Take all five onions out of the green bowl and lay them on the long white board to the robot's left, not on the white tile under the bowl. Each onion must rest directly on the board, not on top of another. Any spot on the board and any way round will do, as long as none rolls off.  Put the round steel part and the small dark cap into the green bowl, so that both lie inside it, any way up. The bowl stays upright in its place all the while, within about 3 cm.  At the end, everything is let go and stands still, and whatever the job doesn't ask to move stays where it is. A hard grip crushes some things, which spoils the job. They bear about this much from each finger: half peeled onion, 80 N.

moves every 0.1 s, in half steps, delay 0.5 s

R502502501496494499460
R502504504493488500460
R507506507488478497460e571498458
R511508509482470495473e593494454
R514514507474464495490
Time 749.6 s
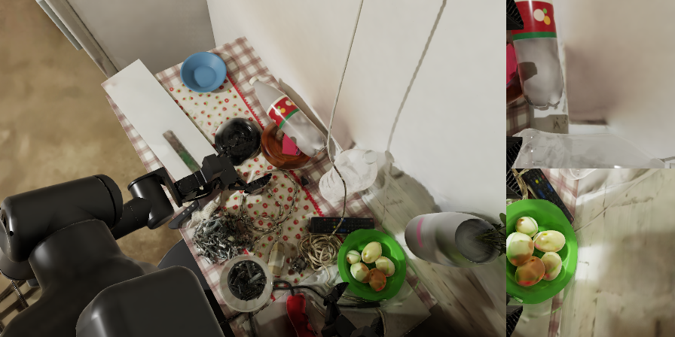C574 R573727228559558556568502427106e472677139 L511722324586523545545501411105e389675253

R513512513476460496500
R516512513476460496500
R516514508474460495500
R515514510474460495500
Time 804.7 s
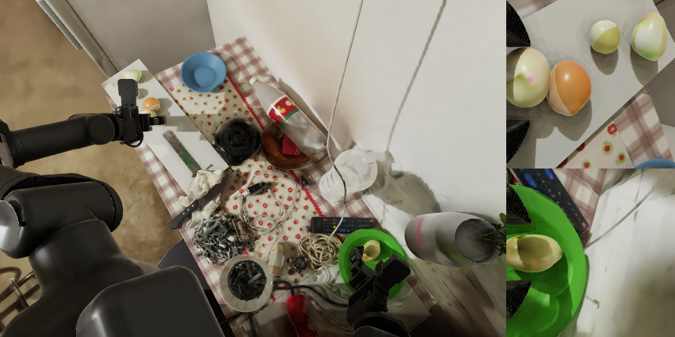C574 R589754254536579549577504437061e543667150 L409762369498589546600500505078e368646294

R506510509500500500460 L497474498
R504502505500500500460 L500490500
R503496502500500500460
R502496501500500500460
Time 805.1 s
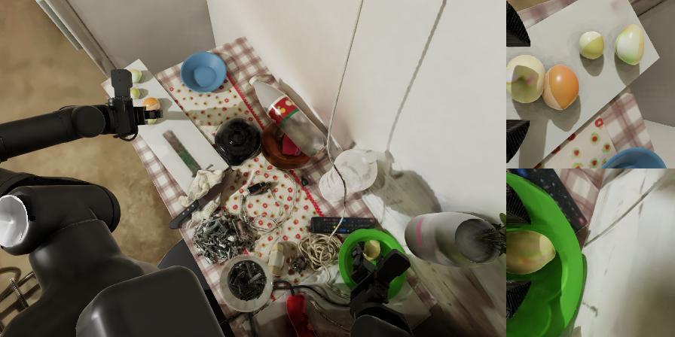C574 R591760258535579549578504438059e543669156 L409749369498589546600500505078e365639293

R502496501500500500460
R502496501
R502496501
hold
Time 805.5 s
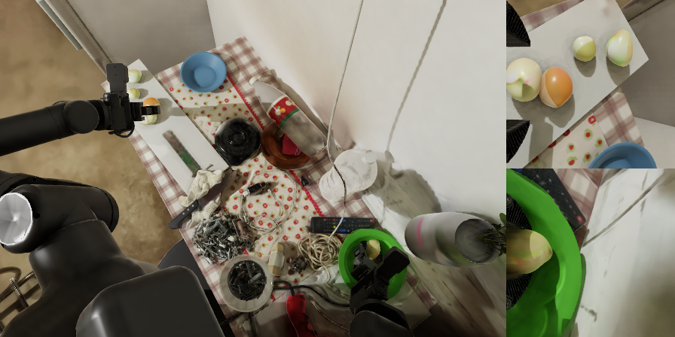C574 R592762259535579549578504438043e543670158 L409744370498588547600500505078e363636292

hold
hold
hold
hold
R498482499506496499490 L513492487494502494516
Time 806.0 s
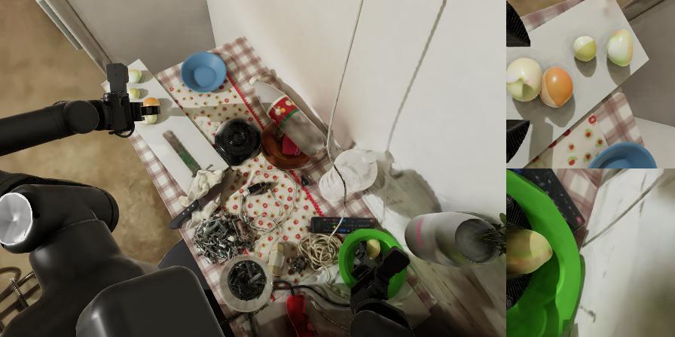C574 R592762259535580549578504438043e543670158 L409744369498588547600500505078e363636292

R496464495510492499490 L527482474491502489516
R486440488517488499490 L550464457482504481513
R477424487523486501490 L569452440473506472505
R445424485523486501490 L582442434470508466500
R419430485519486501490 L584442428470508466500
R388442488518486502490 L586446425468508465500
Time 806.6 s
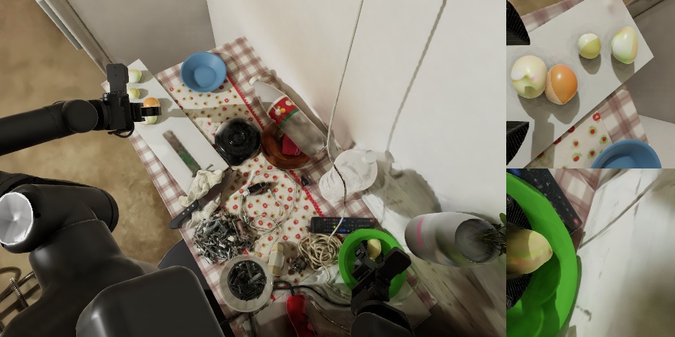C574 R592759259535578552579505439043e543668155 L411743367500590544600498505085e362635291

R384446490516488501490e467482435 L586450425468508465500
R376452495516488501490e463488447 L585456427468508465500
R376450502518488502490 L586462425467508466500
R379452513518488502490 L586466425467508466500
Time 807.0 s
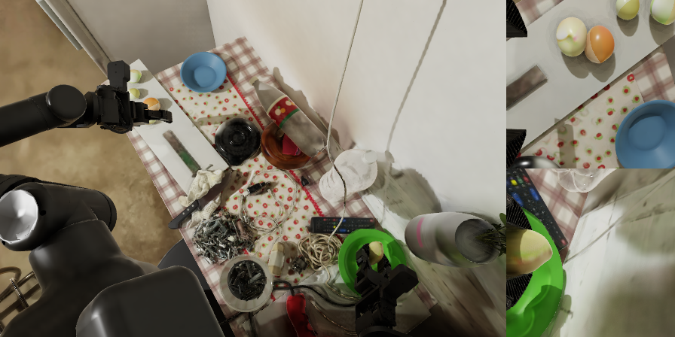C574 R586744257530569566584513448043e543662142 L426734354521595524597478503094e361630290

R379454520518488502490 L587470423467508463500
R380456533518486502490 L585474422466508465500
R381458541518486502490 L585478419467508466500
R386458556519486503490 L586482421467508466500e528536538
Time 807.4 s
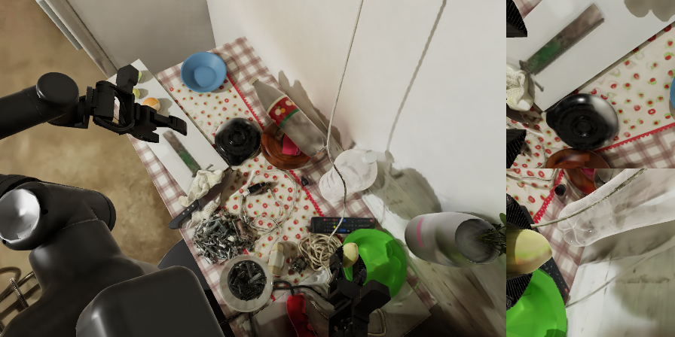C574 R563732256524560576589519458043e538659130 L444724337546589500589454506094e361629290

R389460563519486503490 L586486421466508465500
R401464566519488503490e453556531 L588490422466508465500
R409468565518490502490e451556534 L586492418466508465500
R436480546512494503490 L586492418466508465500
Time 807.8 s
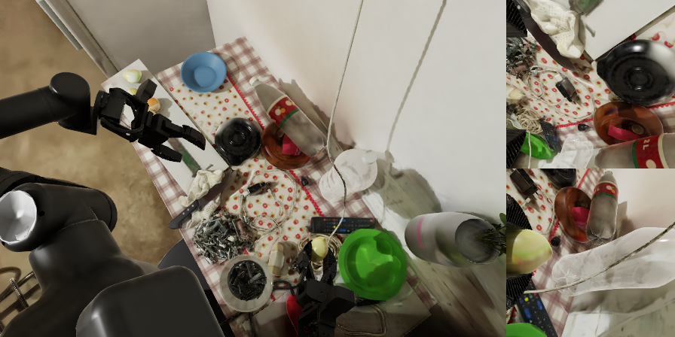C574 R541723261516550585592523468043e533660127 L462718320566571477575435516094e364632296

R456488531508494503490 L586494418466510465500
R480496516 L583494426469510467500
R493498507 L580492433472508470500
L561492454479504477500
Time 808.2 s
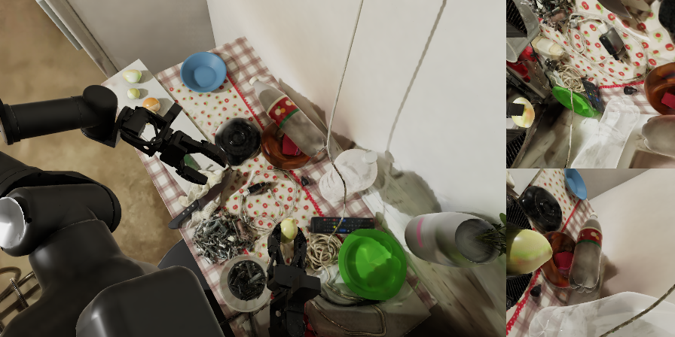C574 R520715274508539592594527480043e527668132 L480714304580544459557424530094e371640304

L542496470486502486500
L519500489494500494500
L508502498
L502502504
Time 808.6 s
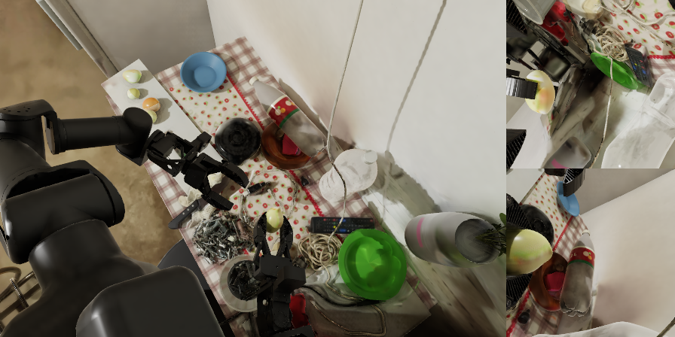C574 R513713279505534594594529484043e523673135 L496712287584512447541421546094e383657307

hold
hold
hold
L516502494
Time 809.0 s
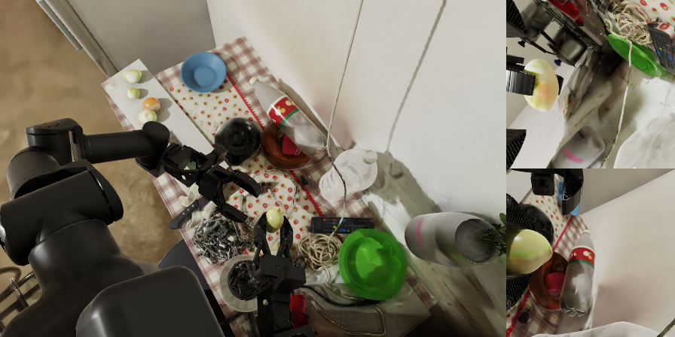C574 R513713279505534594594529485043e523673135 L503711282584500445534422552094e391667303

L533500483503502499500
L542496473
L547494473
L542496473
L539494473
L532496478501500498489
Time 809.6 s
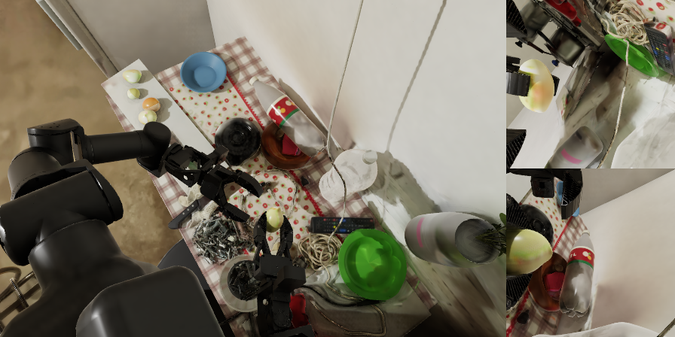C574 R513713279505534594594529485043e523673136 L505712281584501445534421551094e392668303

L528496480501500498489
L515498488500502500460
L505498496500502500460
L502500501500500500460
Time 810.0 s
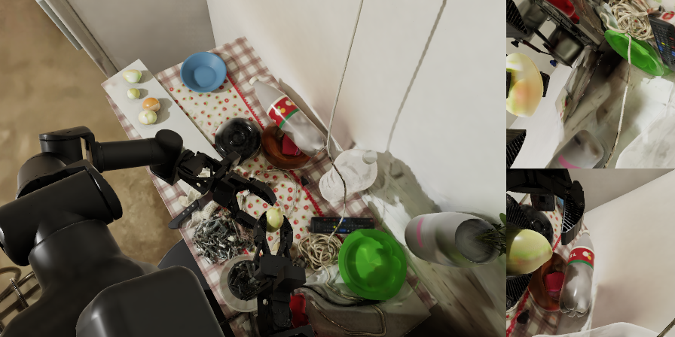C574 R513713279505534594594529485043e523673136 L513712276583501445535421551094e396671301

L500500500500500500460
L500500500500500500460
L500500500500500500460
hold
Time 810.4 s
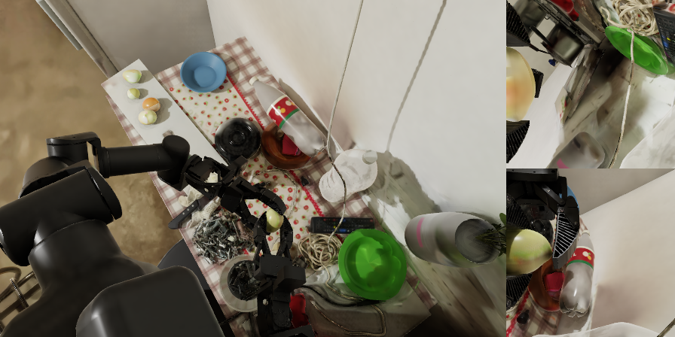C574 R513713279505534594594529485043e523673136 L518711273583501444534421550072e398674299

hold
hold
hold
R500500500500500500524
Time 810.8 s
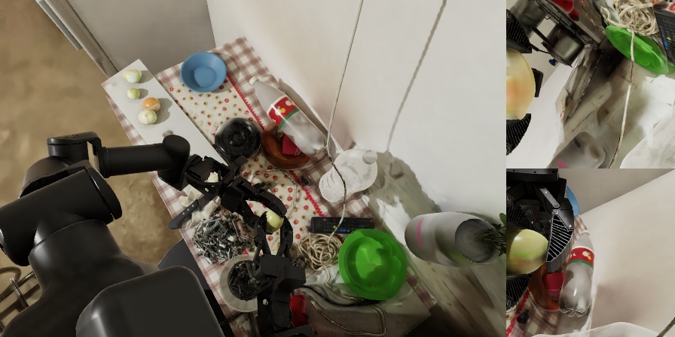C574 R513713279505534594594529485043e523673136 L518711273583501444534421550065e398674299

R500500500500500500524
R500500500500500500522
R500500500500500500510
hold
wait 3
